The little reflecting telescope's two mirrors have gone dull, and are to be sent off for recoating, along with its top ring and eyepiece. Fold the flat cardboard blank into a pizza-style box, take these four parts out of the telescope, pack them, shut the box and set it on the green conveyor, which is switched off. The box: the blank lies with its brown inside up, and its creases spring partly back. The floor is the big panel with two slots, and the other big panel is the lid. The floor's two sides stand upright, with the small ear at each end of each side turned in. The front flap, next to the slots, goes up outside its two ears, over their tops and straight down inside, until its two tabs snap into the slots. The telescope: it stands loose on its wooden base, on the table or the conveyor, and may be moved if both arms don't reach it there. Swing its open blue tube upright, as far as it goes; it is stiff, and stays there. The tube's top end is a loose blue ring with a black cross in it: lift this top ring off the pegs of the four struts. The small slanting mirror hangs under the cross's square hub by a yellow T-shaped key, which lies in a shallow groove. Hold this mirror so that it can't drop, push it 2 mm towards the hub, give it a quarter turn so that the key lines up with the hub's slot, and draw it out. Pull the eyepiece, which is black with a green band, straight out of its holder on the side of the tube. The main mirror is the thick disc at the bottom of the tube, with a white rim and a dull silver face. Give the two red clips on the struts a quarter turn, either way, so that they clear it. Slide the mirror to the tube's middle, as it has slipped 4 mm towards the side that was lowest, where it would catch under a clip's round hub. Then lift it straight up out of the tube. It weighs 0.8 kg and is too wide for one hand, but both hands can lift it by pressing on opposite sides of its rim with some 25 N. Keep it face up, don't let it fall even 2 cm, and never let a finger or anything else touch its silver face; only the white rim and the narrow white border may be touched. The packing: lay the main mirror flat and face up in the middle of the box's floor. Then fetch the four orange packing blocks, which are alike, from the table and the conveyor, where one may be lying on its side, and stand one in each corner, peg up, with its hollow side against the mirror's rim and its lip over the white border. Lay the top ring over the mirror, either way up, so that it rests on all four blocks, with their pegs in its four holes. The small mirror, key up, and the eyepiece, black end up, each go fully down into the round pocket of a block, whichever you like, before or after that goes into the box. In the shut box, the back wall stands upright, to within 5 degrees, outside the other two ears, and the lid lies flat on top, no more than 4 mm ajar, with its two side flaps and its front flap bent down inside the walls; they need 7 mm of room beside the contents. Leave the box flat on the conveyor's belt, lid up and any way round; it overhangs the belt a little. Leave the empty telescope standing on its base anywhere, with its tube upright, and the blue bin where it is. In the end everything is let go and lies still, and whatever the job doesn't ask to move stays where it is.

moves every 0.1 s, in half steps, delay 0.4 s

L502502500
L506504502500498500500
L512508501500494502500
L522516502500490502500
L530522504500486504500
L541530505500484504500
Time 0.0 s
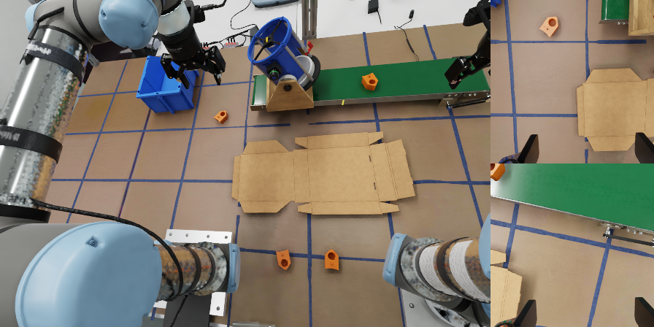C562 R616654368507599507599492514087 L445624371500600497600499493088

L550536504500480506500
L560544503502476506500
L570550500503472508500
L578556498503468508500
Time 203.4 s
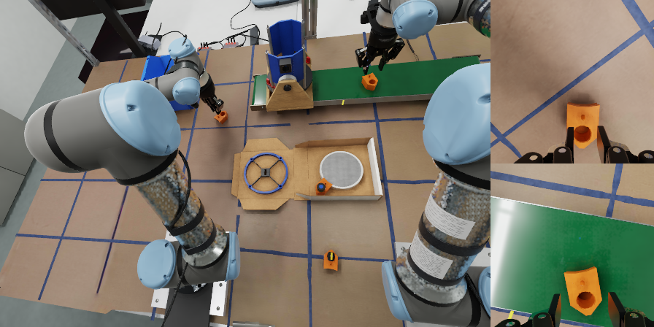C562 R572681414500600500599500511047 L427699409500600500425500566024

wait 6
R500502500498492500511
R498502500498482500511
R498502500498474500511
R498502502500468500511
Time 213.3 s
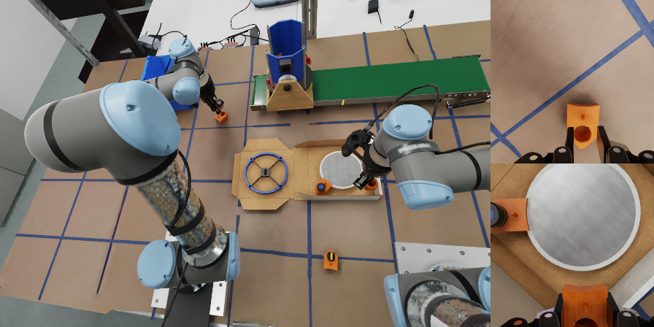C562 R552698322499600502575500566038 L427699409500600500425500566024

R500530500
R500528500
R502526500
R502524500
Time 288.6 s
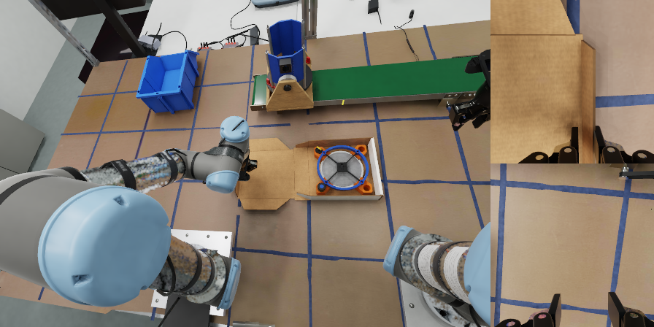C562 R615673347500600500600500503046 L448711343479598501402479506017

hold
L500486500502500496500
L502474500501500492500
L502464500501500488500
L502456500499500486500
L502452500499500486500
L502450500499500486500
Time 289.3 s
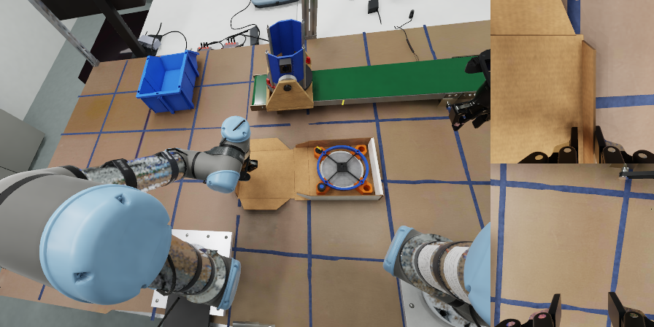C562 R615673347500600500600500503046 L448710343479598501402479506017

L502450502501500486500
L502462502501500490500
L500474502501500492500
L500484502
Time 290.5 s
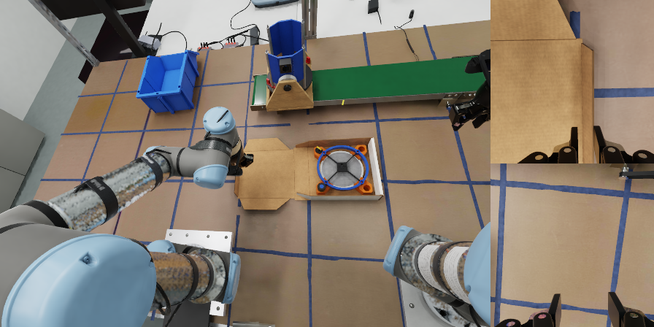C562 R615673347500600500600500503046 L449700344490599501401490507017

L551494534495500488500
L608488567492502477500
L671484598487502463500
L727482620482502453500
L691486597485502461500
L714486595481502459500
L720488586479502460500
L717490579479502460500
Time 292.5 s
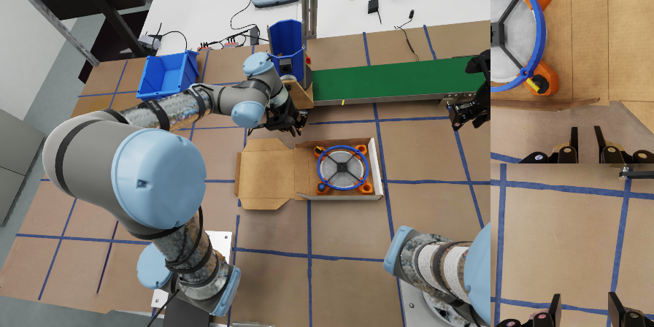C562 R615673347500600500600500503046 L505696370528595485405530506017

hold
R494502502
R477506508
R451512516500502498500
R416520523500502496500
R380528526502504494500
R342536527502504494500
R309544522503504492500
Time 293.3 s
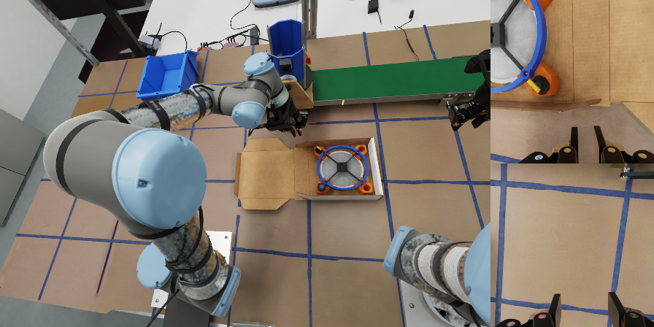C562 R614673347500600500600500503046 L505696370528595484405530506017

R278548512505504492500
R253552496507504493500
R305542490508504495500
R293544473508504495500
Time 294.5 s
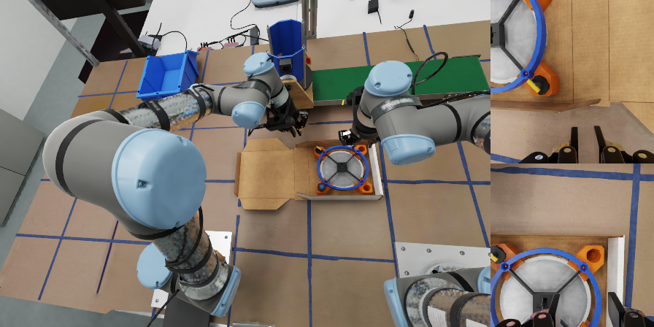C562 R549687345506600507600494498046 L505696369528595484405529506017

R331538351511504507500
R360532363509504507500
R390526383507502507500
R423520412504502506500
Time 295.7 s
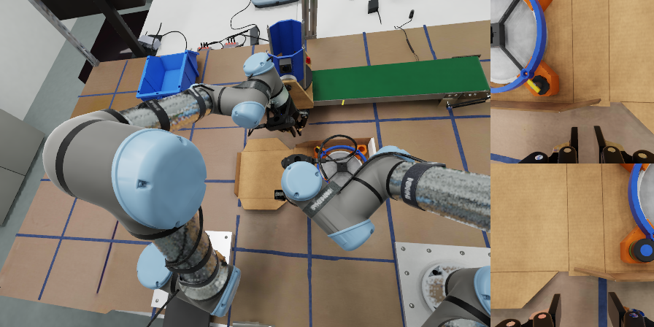C562 R502697311501599517600500494046 L505696369528595484405529506017

hold
R500500500500500500460 L500502500500500500483
R500502502500500500460 L502502500500500500483
R500514502500500500460 L502514500500500500483
R500526502 L502526500
R500536500500500500466 L502538500498500500491
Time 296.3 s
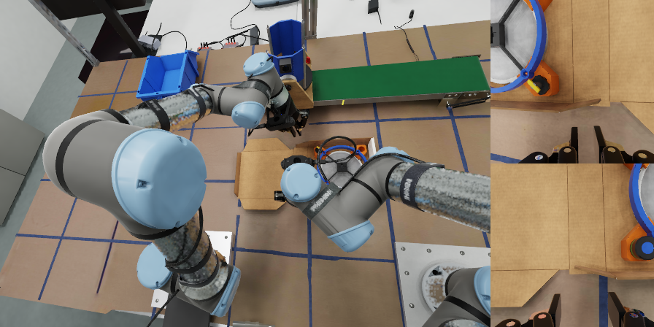C562 R501697310501599517600500494046 L505696369528595484405530506017

R500542500500500500483 L502544498
R500546500500500500493 L500548498
R500548500500500500493 L500550498
R502550500 L500550498
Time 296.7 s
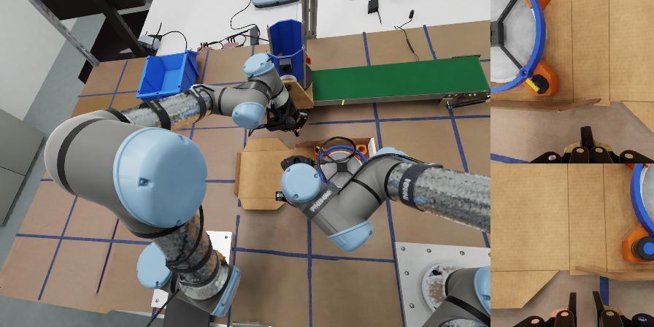C562 R501699310501599517600500494006 L505698370528595485405530506000

R502542500 L500544500
R503530512 L501532488
R506518524 L500520476
R507510534 L501510464
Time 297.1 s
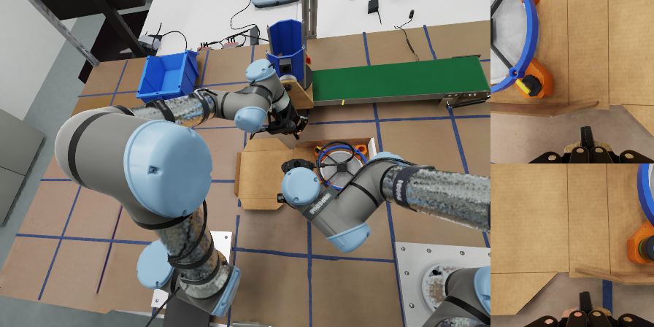C562 R501704311501599517600500494000 L506703370528595484405530506000

R507506532 L501506466
R511500535 L509500463
R517500535 L515498463
R519498533 L517498464
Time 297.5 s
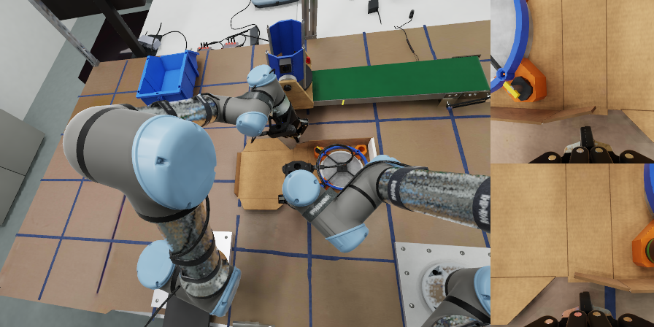C562 R502708312501599517600500494000 L506707369528595484405530506000

R525498530 L523498466
R530498528 L529498467
R530500524 L528498474
R513498511 L513496485
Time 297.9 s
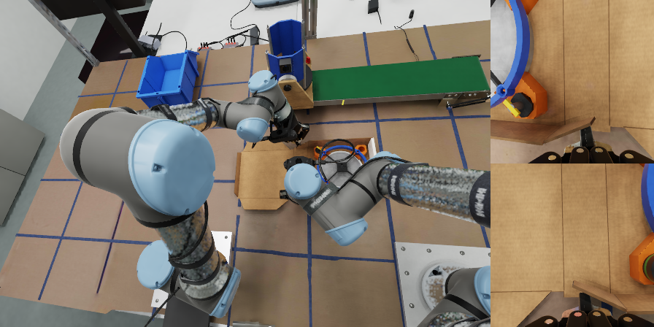C562 R503708316501599517600500494000 L506707364528595484405529506000

R494494500 L496494498
R484494495 L485494507
R477492492 L479494512
R475494490 L477494514
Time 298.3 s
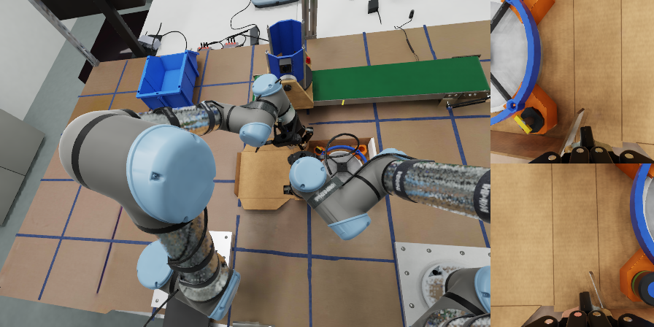C562 R507708319501599517600500494000 L510707360528595484405529506000

R475496490 L477494512
R471496486 L473496516
R467498485502500500500 L468496521
R462498481 L464496523
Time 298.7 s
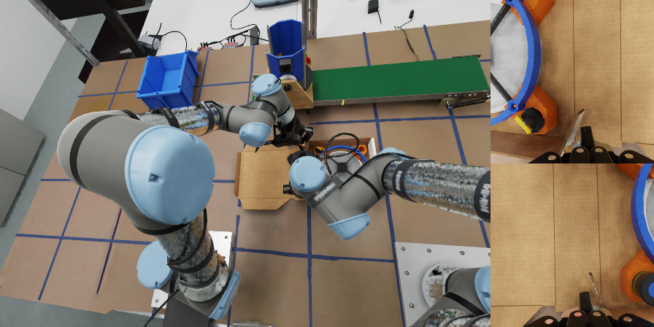C562 R505708319501599517600500494000 L508707361528595484405530506000

R458498479 L460496525
R456498478 L460496527
R456498478 L458496530
R456496478502500500500 L458496530
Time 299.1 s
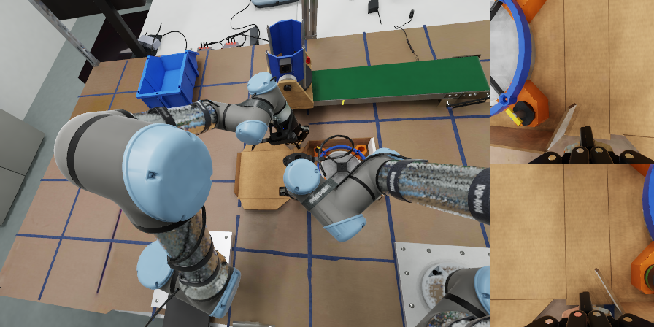C562 R502707317501598517600500494000 L505707363528595484405530506000

R458496479 L462496529
R458496479 L462496527
R458498479 L460496529
R458498477 L460496529
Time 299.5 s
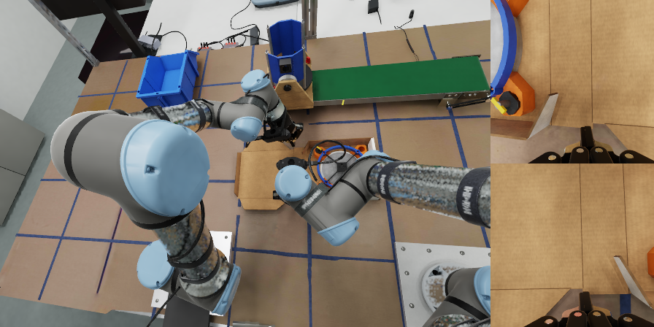C562 R497707314501598518600500494000 L501707366528594484405530506000

R456498478502500500500 L458496530
R456498478 L458496530
R456498478 L458496530
R456498478 L458496530
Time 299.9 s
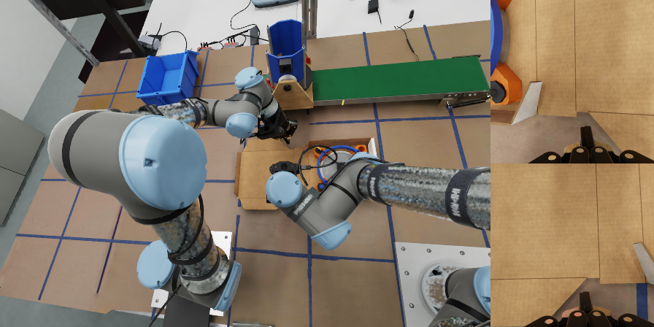C562 R491707312501598519600500494000 L495706370528594484405530506000

R458498477502500500500 L460496527
R458498477 L460498527
R458498479 L460498527
R462498481 L464498525
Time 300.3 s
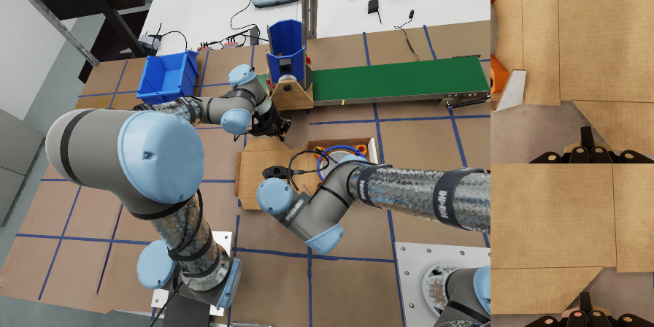C562 R487707309501598519600500494000 L491706373528594484405530506000

R460500483 L464500523
R460500483 L462502523
R463500485 L466502521
R460502483 L462504521
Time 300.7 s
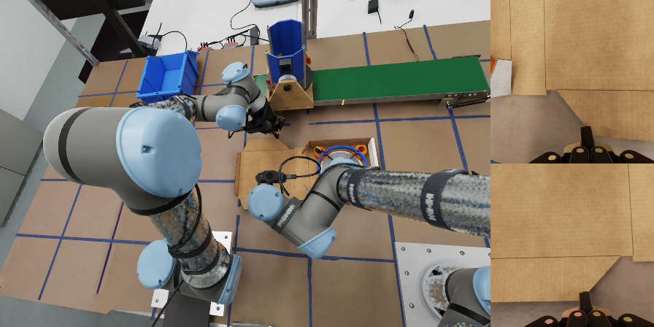C562 R481707306501598520600500494000 L486706376528594484405530506000

R458502483 L462504521
R457504484 L458504522
R465502487 L465504517
R469504488 L469506515
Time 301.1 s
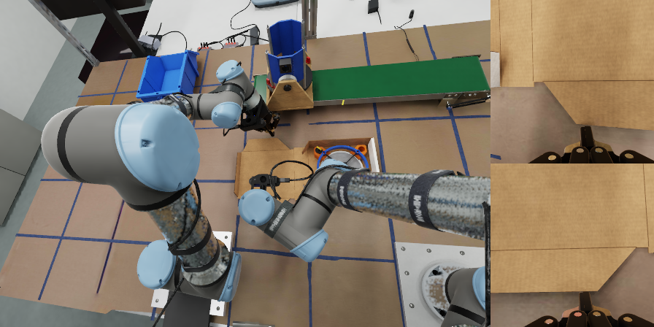C562 R476707304501598520600500494000 L482706379528595484405530506000

R473506490 L475508512
R479510494 L479512510
R484516495 L485518507
R490526499 L488526503
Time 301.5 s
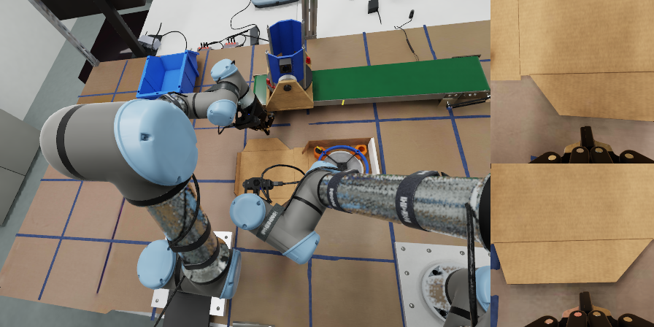C562 R472707302501598520600500494000 L477706381528595484405530506000

R492534503 L492536501
R496532502 L496534498
R499524512 L497526488
R502516522 L496518480
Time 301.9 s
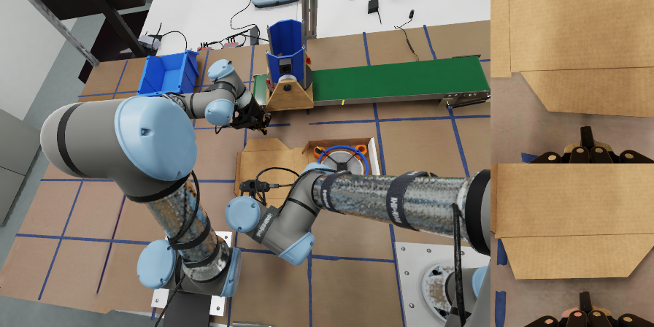C562 R470709302502598520600500494000 L475708382528594484405530506000

R502498526 L496500476
R502482526 L496484474
R500478522 L496478480
R500472522 L496472480
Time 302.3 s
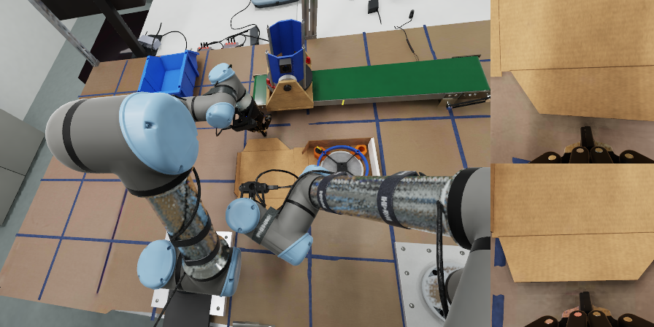C562 R469712302501598520600500494000 L475711382528595484405530506000

R500466524 L498470476
R500466528 L498470472
R500466530 L497470468
R501474536 L497478462
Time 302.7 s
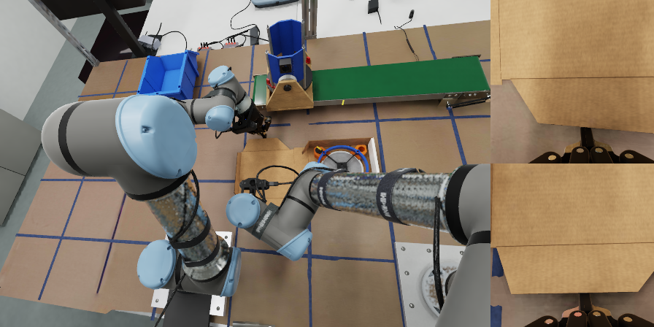C562 R470711305502598520600500494000 L475710379528595484405530506000

R501482540 L497486458
R502490544 L498492454
R501494538 L499496462
R501498538 L499498460
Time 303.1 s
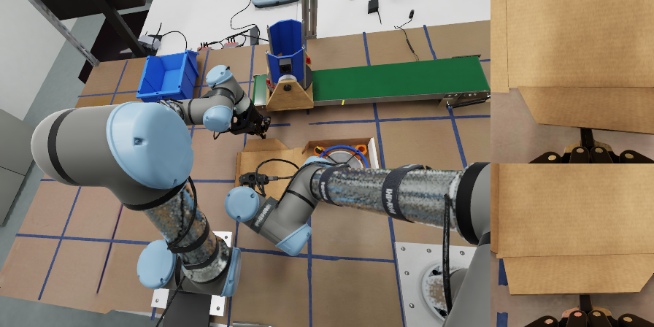C562 R470708308502598520600500494000 L474707376528595484405530506000

R501500540 L499500460
R501502538 L497500462
R499498518 L499496482
R498494500 L500494500
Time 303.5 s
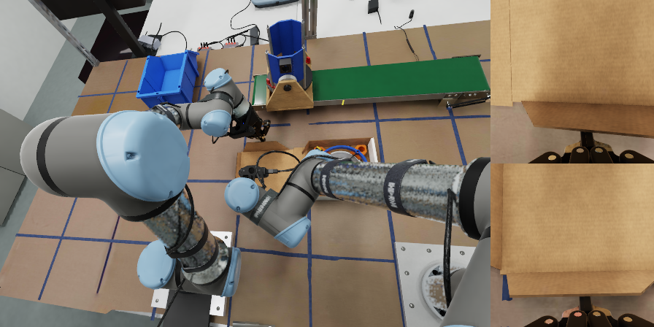C562 R470707313501598520600500494000 L474706371528594484405530506000

R499490482 L501490516
R498488476 L502490524
R498476476 L502480524
R501468482 L501472518
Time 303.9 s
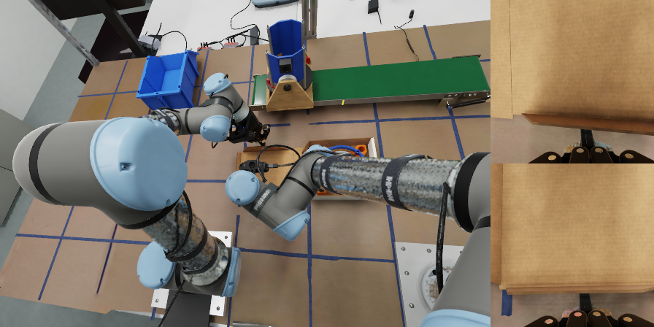C562 R470707316502598520600500494000 L474706368528594484405530506000

R499460486 L501462512
R499454490 L501456508
R498450494 L500450506
R498446494 L500448506
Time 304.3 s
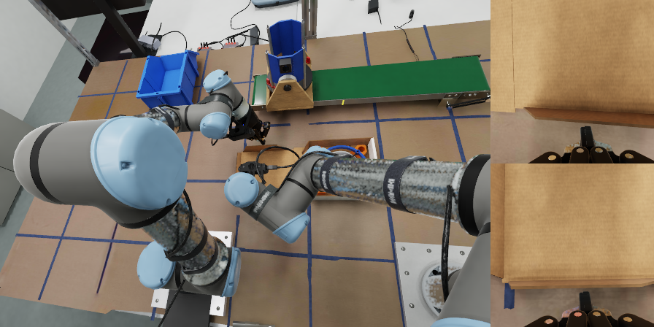C562 R470705314501598520600500494000 L474704370528595484405530506000

R498452496 L500454504
R500464498 L500464504
R500474498 L500476502
R500484500 L500486502
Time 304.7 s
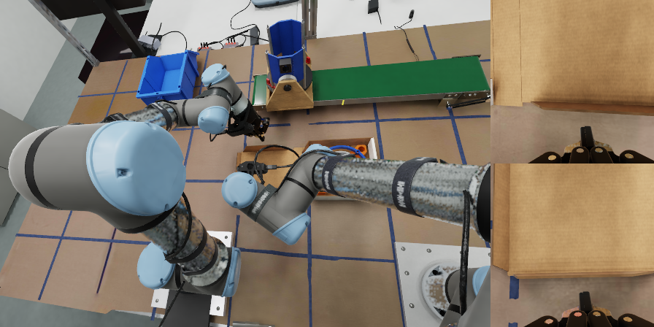C562 R470701313502598520600500494000 L474700371528594484405530506000

R498490500 L500492500
R498492500 L500496500
R498494500
R498496500
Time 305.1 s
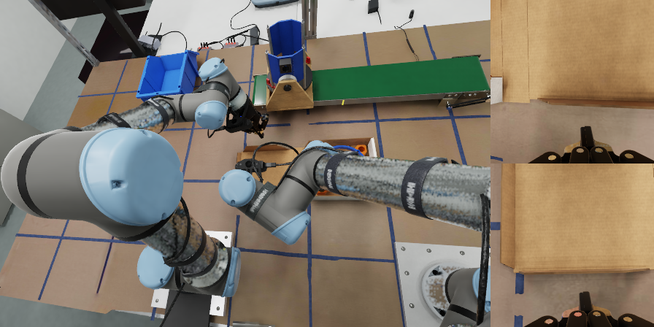C562 R470697312502598520600500494000 L474696372528594484405530506000

hold
hold
hold
hold
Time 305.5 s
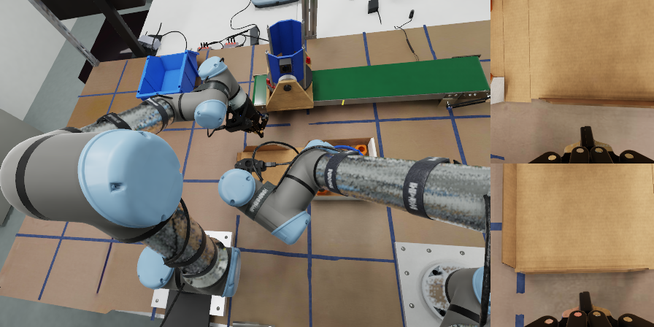C562 R470696312502598520600500494000 L474695372528595484405530506000

hold
L500500502502502500500
L498500502502506500500
L496498504506512498500
L493498507508518495500
L489496511509526493500
L485494513513534493500
L483492515515542491500
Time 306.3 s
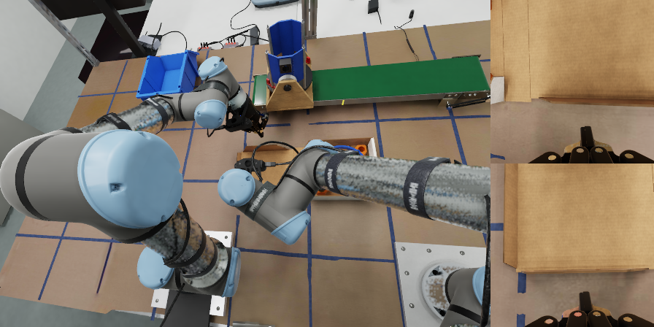C562 R470696312501598520600500494000 L474695372528595484405530507000

L481490518519550488500
L478488522523556488500
L476488522525560486500
L474488524527564486500
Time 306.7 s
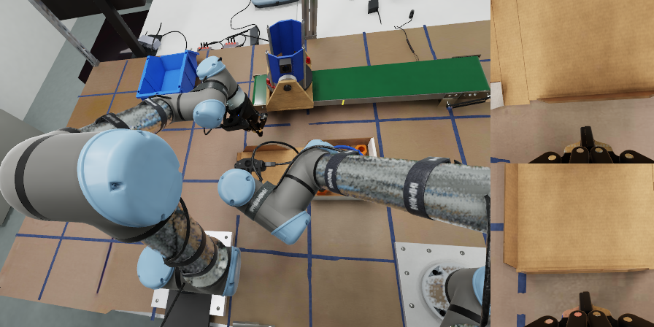C562 R470695312501598520600500494000 L473694373529595485407531520000

L472486526529568486500
L470486527531570485500
L468486527531572487500
L468486527533574487500
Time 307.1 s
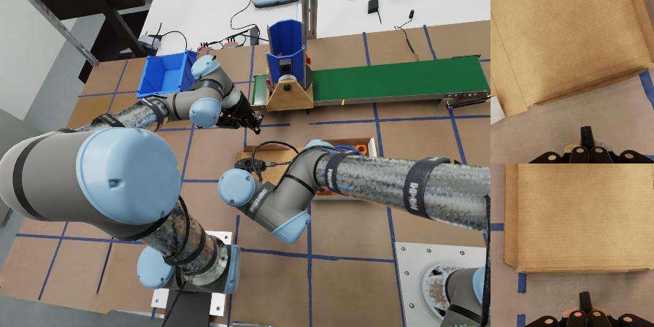C562 R470696312501598520600500494000 L470693375530594487417533544000

L466486527533574487500
L466486525533574487500
L468486525533572489500
L468486523533570489500
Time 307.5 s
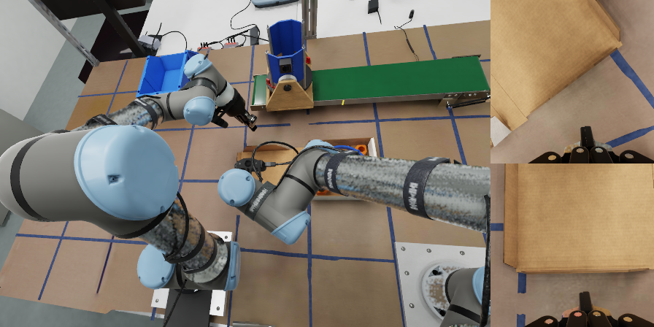C562 R470696312501598520600500494000 L467692378532594489433531568000

L470486523533566491500
L470486521531562491500
L472486520529558492500
L473488518526552494500
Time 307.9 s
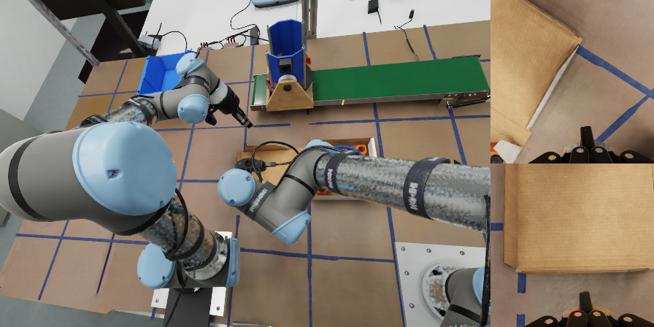C562 R470696312501598520600500494000 L463690381534594492459522588000

L477490516524546494500
L481492512520538494500
L485492509516530497500
L489494507512522497500
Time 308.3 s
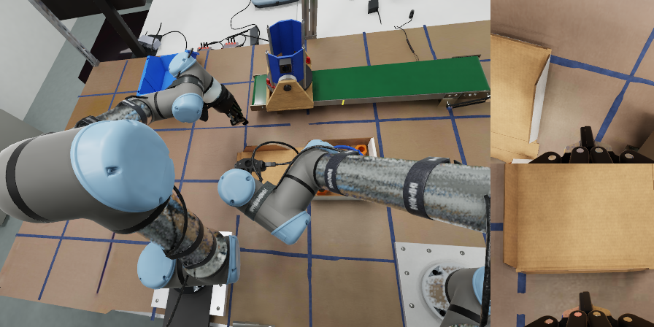C562 R470696312501598520600500494000 L459689384536593495488510599000

L492496505508514497500
L494498502504508500500
L496498502
hold
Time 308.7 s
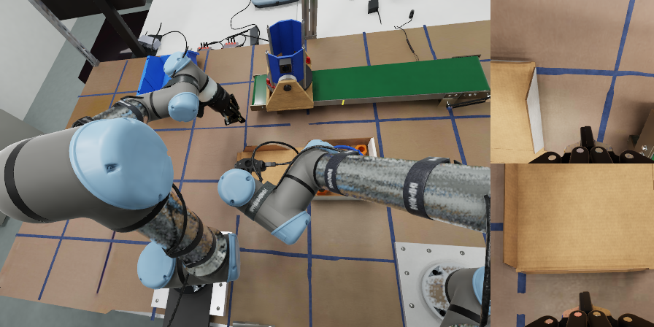C562 R470696312501598520600500494000 L457688385537593497503502600000

hold
hold
hold
hold
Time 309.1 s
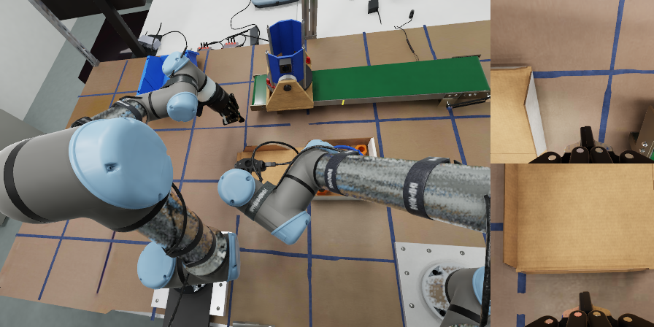C562 R470696312501598520600500494000 L457688385537593497507500600000

R500500502502496498500
R498502502499488492500
R497502506495474484500
R495504508490458477500
R493504511485444467500
R493504513481432461500
R493504513476424458500
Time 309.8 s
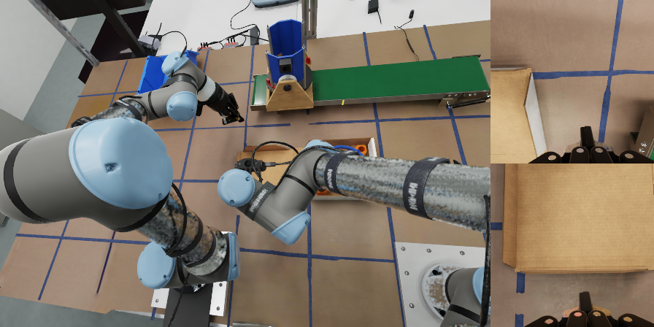C562 R470696312503598520600498497000 L456687386537593497507500600000

R495500512472420458500
R497498510471422460500
R499496508471428464500
R500494506473438470500
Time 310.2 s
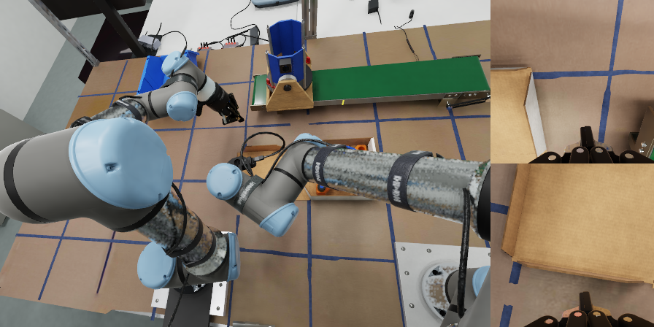C562 R469697314512598515597485521000 L456687386537593497507500600000

R500496504480454478500
R500496502487470485500
R498498502491482491500
R498498502496490496500
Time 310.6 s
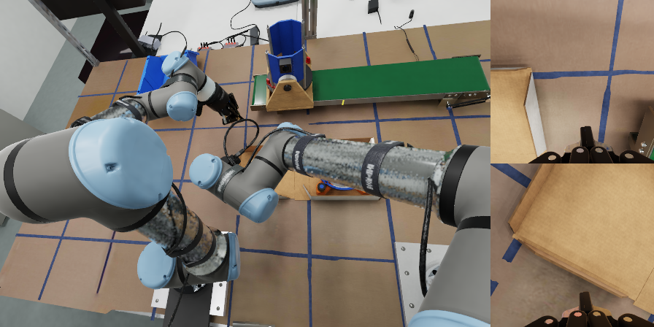C562 R469696315524596510581474552000 L456687386537593497507500600000

hold
hold
hold
hold
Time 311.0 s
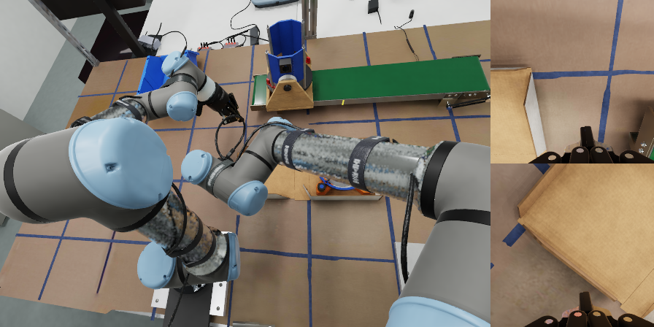C562 R469696315529595508572473563000 L456687386537593498507500600000

hold
R500502500498498498500
R498504502494490495500
R498506504487476487500
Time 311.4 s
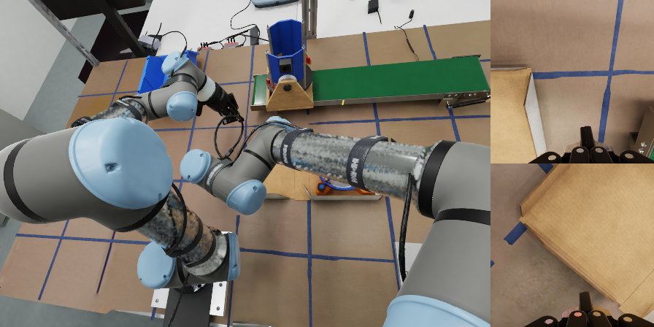C562 R469696315529595508571473565000 L456687386537593497507500600000

R497508506478460482500
R495510510470446474500
R495510510463434471500
R495512510455426470500
R497510510451424470500
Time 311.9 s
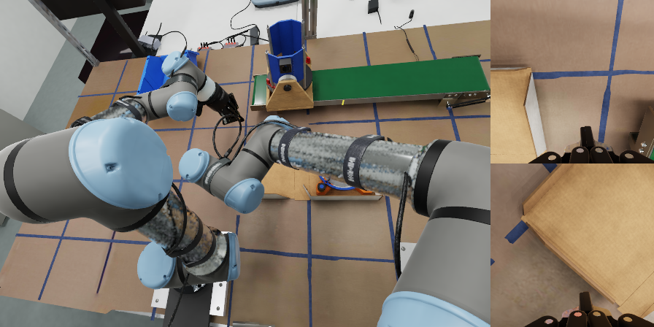C562 R469696316532595506566473570000 L456687386537593497507500600000

R499510510449426470500
R499508508452432474500
R500506506458442477500
R500504504466456483500
